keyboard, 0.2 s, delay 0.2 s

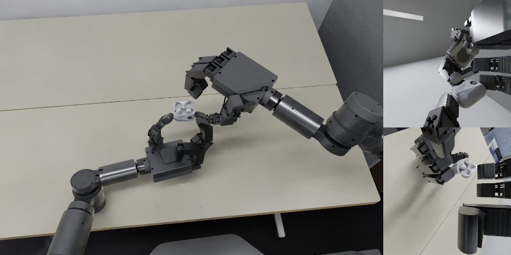R 38 641 419, -42 91 -6, 36 11 -93, 51, tips -60 -61 140, -71 -119 138, -47 -137 136, -6 -90 64. L -21 701 410, 0 -82 57, 99 -8 -12, 44, tips -57 84 127, -68 144 127, -38 150 126, -11 105 32. Camera 887, 0 88 48, 100 0 0

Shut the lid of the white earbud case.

R> d1 f8 w3 z73 thumb -1 15 4 index -14 -21 2 middle -14 -23 1 L> x1
